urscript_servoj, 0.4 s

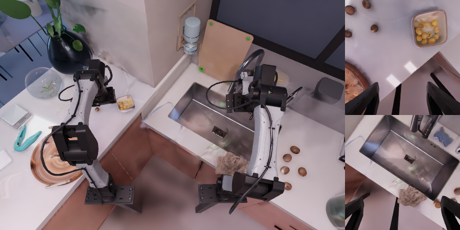R joints -12 78 97 -83 -5 -11, 280 -293 309, 45 -1 -89, 1 -100 1, 98. L joints 2 102 95 -71 -4 -10, 375 277 185, 21 9 -97, 22 -97 -4, 59. Camera -135 -20 968, 49 -1 -87, -1 -100 1
servoj([-0.2057, 1.3536, 1.6988, -1.4490, -0.0853, -0.1950]) # right
rq_move(0) # right
servoj([0.0427, 1.7724, 1.6630, -1.2426, -0.0754, -0.1705]) # left
rq_move(101) # left

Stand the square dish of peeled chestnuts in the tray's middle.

servoj([0.0061, 2.0429, 1.8549, -1.2749, -0.1114, -0.3452]) # left
rq_move(138) # left
